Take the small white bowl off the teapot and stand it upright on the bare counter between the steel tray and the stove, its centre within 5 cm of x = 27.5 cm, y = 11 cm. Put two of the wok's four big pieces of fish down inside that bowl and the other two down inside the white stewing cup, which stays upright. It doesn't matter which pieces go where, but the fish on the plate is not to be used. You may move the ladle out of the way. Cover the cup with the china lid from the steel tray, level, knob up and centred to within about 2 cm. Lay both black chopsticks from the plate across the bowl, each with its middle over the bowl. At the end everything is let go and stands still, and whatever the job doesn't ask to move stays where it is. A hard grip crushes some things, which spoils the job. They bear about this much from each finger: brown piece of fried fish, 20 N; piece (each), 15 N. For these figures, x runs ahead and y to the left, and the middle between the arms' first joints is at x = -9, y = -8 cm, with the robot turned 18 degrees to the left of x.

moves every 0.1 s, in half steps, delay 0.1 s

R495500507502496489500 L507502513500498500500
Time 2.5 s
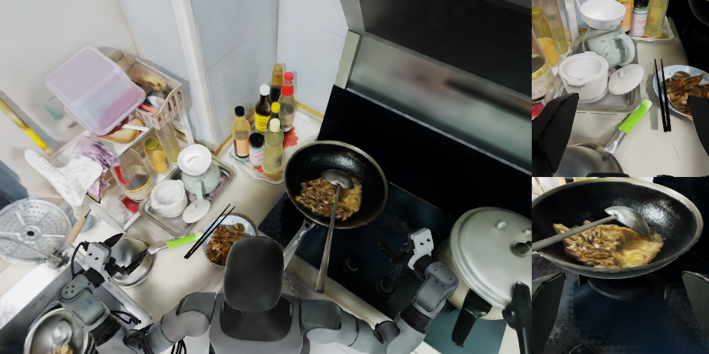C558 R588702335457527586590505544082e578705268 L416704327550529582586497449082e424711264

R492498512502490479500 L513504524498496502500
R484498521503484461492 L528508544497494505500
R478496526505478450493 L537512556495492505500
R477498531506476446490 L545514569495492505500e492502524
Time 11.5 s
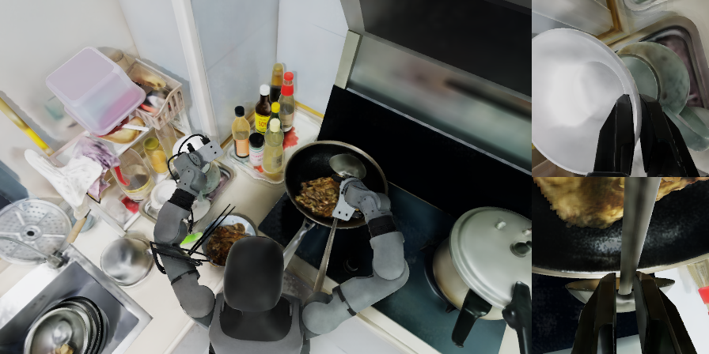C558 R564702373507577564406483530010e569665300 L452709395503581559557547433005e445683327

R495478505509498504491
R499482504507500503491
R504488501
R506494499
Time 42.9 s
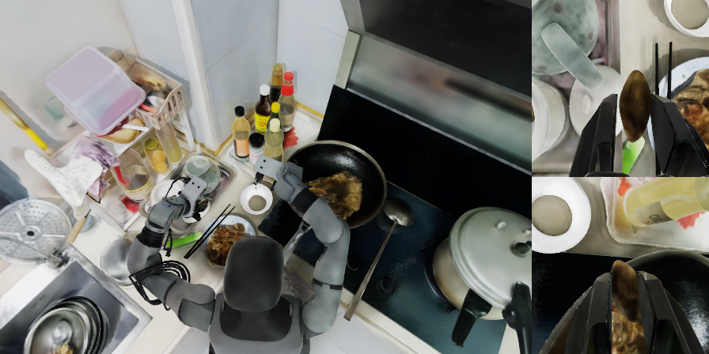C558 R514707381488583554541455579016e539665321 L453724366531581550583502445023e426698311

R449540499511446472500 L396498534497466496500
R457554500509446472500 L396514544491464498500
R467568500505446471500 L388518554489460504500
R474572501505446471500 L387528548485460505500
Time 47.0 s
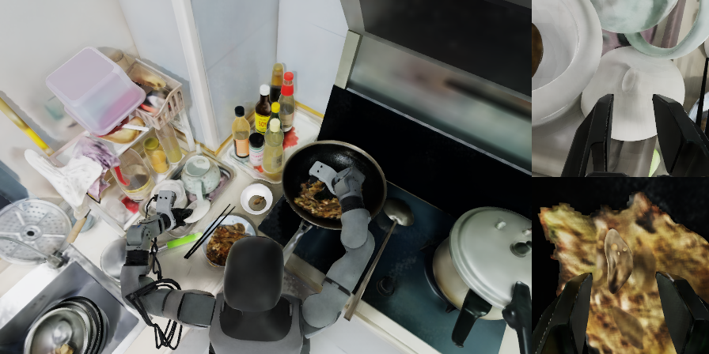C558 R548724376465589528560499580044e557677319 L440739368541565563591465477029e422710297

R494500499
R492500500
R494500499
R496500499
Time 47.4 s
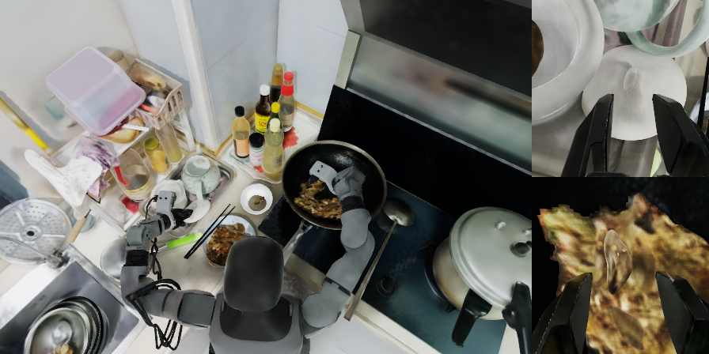C558 R548724376464589528561499580044e557677319 L440740368541565563591465477029e422710297

hold
hold
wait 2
R496516501505496495500 L506510511500500500495
R493534503511494492500 L512520520500500500495
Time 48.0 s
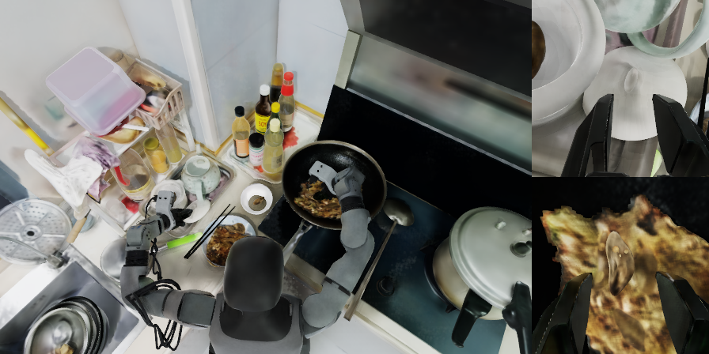C558 R547724376464589528560499580044e557677319 L440739368541565564591465477028e422710297

R490542502511492492496 L517526525498500500494
R489540504509494494500 L514528522
R491532506506496497500 L512524518
R495526505 L509520515
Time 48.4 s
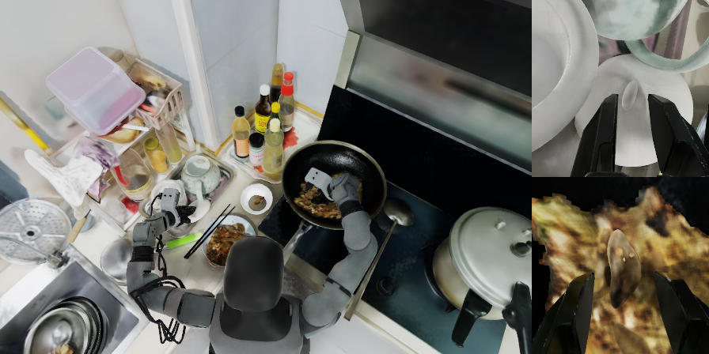C558 R546732376467589531557493582040e559679318 L443743372542565564591464477021e424712301

R497512505 L504512509
R497502505 L501506504
R499498504502500500495 L502504500500500500495
R498498502502500500495 L504502499500500500495
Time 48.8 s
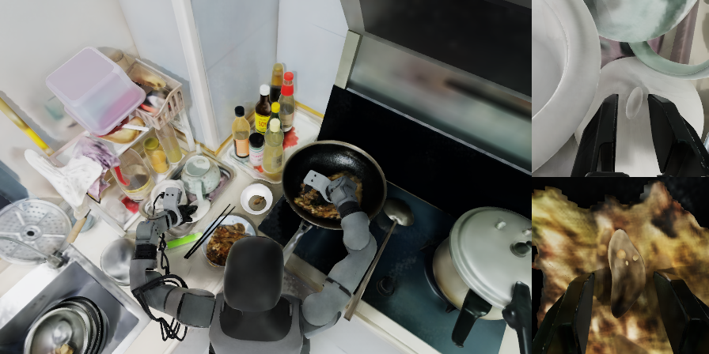C558 R546734376467589531557493582039e559680319 L443745374541565564591465478020e425713302

R498498502502500500492 L502502500500500500492
R498498502502500500492 L504500499498502500492
R500498500500500500492 L504500499498502500493
R500498500500500500492 L502502498498502500495
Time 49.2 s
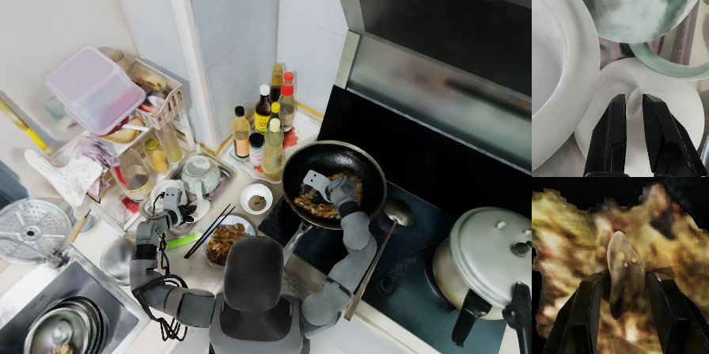C558 R546734376467589532557492582029e559680319 L443745374541565564591465478012e425713302

R500498500500500500492 L500502498500500500495
R500498500500500500492 L500502498500500500495
R500498500500500500492 L500502498500500500506
R500500500500500500492
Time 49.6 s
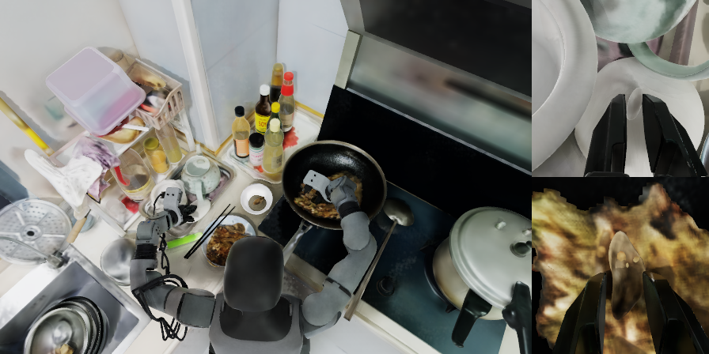C558 R546734376467589532557492582023e559680319 L443745374541565564591465477012e425713302

R500498500500500500495
R500498500500500500495
R500500500500500500506
hold
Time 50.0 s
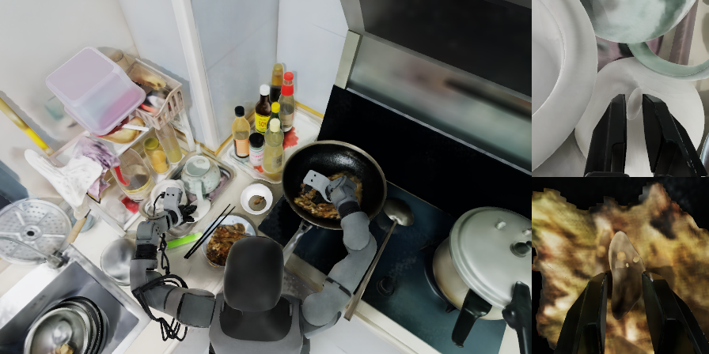C558 R546734376467589531557492582022e559679319 L443745374541565564591465477012e425713301

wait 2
R500472502 L500492488
R500446502 L500482478
R492420501506496497500 L497474460
R488414500509492492500 L499470451
R459418499515478485500 L500456457507502503500
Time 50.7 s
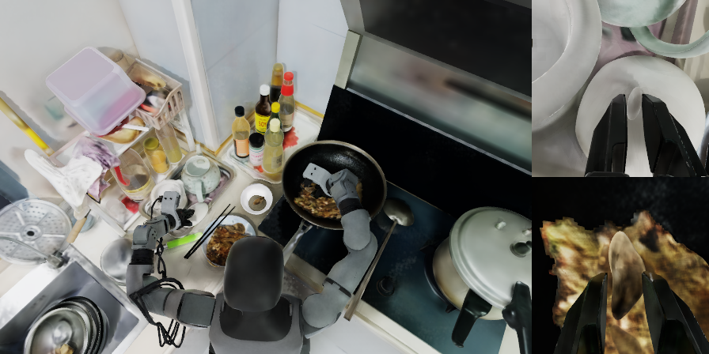C558 R543720378466587534554489583022e558674318 L441744367539567563592466480011e423712297

R435428500521466480500 L502446467512504508500
R417444501524460475500 L501426484517504517500
R407454505527458472500 L496408499525502526500
R398470507532458474500 L491406516528502527500
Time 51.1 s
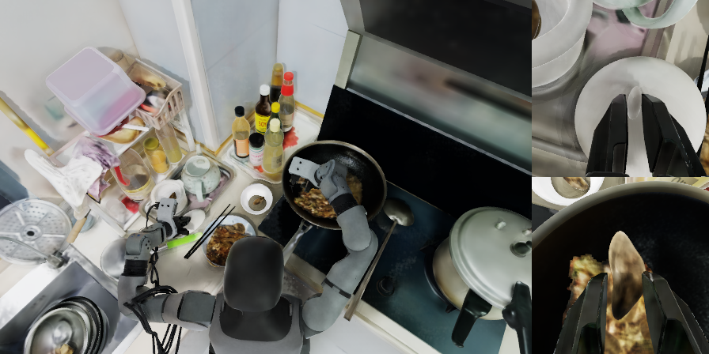C558 R530708378468586539532471590022e554668317 L440736361533568566594476477011e420710292

R396480507534458473500 L485422519525502526500
R398506507532458474500 L465440539523500526500
R402524508531458470500 L448450559526500528500
R422554508524456467500 L427464579526498528500
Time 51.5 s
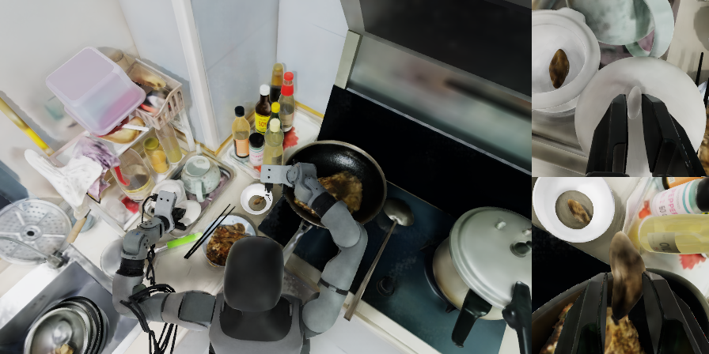C558 R512708379470583547503452588022e547666319 L436726366525564572596494472011e420705293

R438578507520456464500 L420480582524498528500
R459600508513458461500 L430500570519498523500
R467610506511460459500 L443516555514498520500
R478606510508468466500 L464528537508498513500
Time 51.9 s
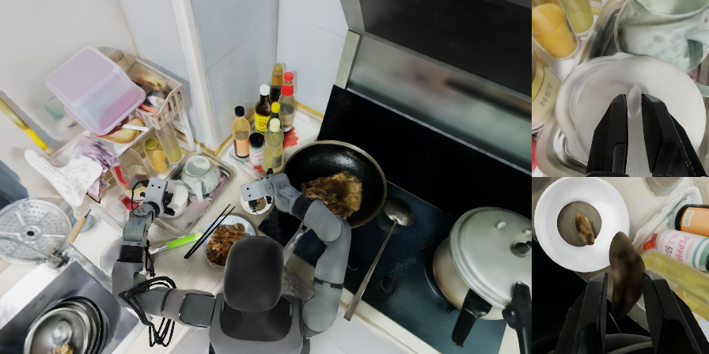C558 R501723379476586545469449580022e540672323 L425726377516560578596509473011e420702298

R486600515507476472500 L477528527507500507500
R495586515503486483500 L487520517507500503500
R499574516500494490500 L490508514509500502500
R503560516 L496500509507500503500
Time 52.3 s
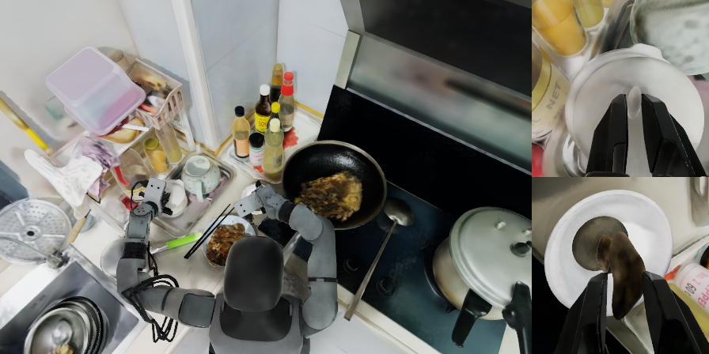C558 R498738379480588543454453575022e533680326 L423731380515559579596511473011e421704300

R501554514499500496500 L497498507
R504532511499500496514 L499498504502500502518
R506514509502500498514 L499498504502500500518
R509502506502502498509 L499498504502500500511
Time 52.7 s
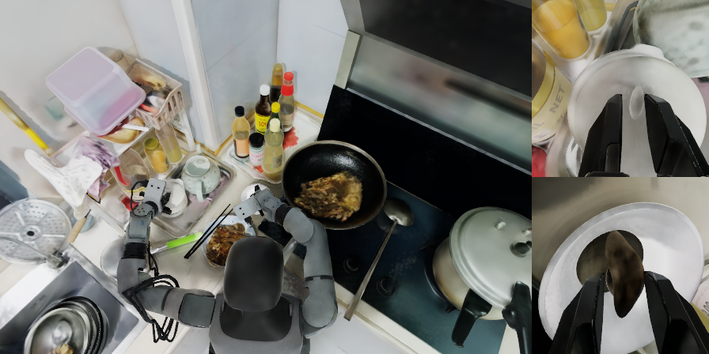C558 R497746381481589542454454576034e530686327 L422731381514558580596513474026e421705300

R507506503 L500500502
R507506503
R506506501
R504504499
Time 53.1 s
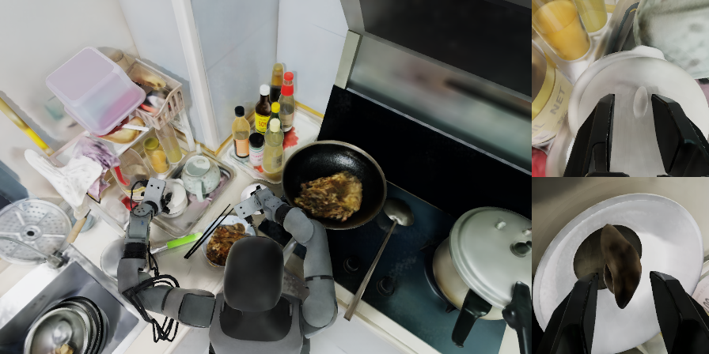C558 R497746381481589542454454576035e531686327 L422731381514558580596513474027e421705299

R506476497502500500500 L498488490
R507448497506500501500 L496476480
R511406492507504507500 L498462466
R510382488507510513500 L501448459500502498500
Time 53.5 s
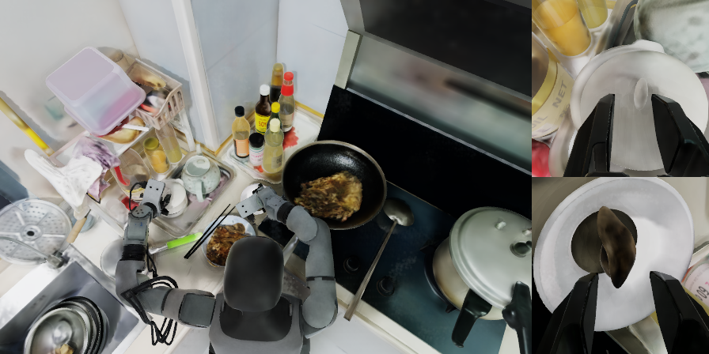C558 R500738382482587546454451574035e534680326 L421731377513560579596513474027e420703297

R520370486504524522500 L514444457500506498500
R525374483501532526500 L526446456500510498500
R540386484496540531500 L547466448494514499500
R550394485492542532500 L558476440488518502500
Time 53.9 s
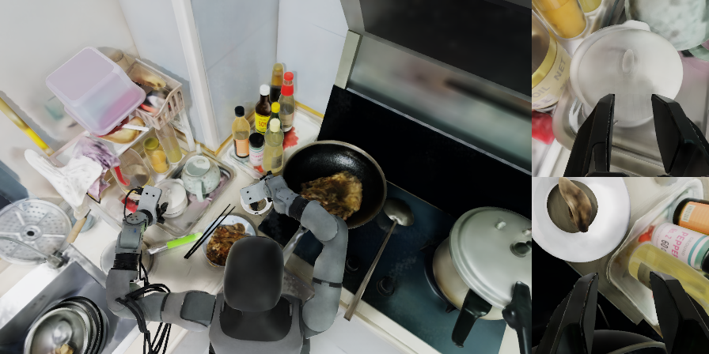C558 R506715381480583553475444579035e542668322 L423727367516565574595511470027e418700290

R576428484485544529500 L565488435486522503500
R595456484480542526500 L564502431482520501500
R613492483476542523500 L562514431482520501500
R619510484476542523500 L560522432482520501500
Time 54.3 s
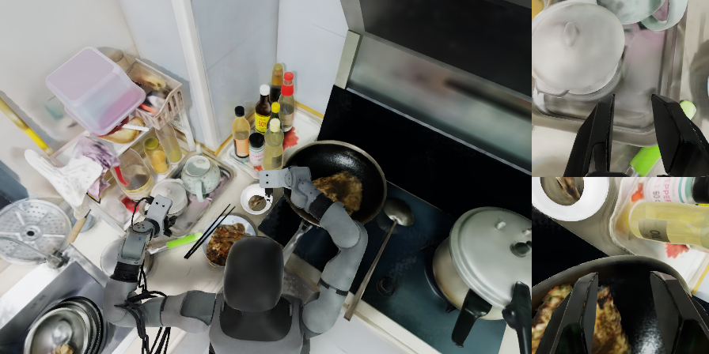C558 R523706379481584550507450586035e551664316 L434728355524573564590507458027e418701285

R625534485477544521495 L557534432482520501507
R623548485479544520495 L557540432482520501507
R617556486481544520492 L552540439482518501507
R616556488484544521492 L546538443484516501500
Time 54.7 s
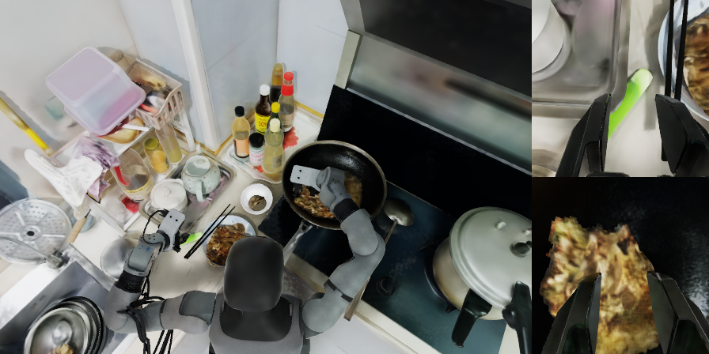C558 R544712376485588545533462587030e559667313 L442734345529579553586503449033e418703282

R614554489486542521492 L535530457488512502500e499490486
R614552491486542521492 L528526464490510500500e497484486
R588538494489534516492 L518508486496506499500
R567526498494526513492 L513494502
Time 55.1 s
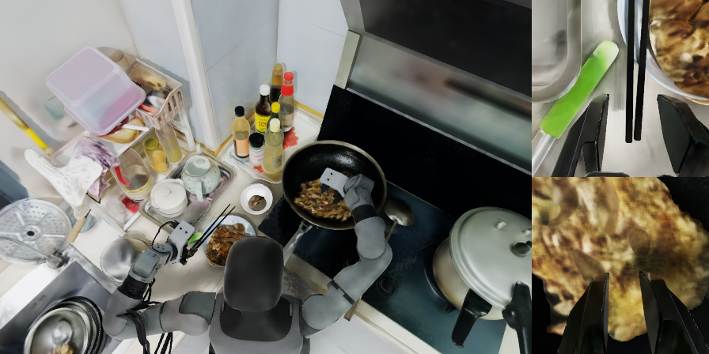C558 R564723374486591539558475578018e565673312 L447740337531584544582499443036e418703280

R531510500498512509493 L507494503
R511504502499504506495 L505496503
R496498503 L502498502
R496500501
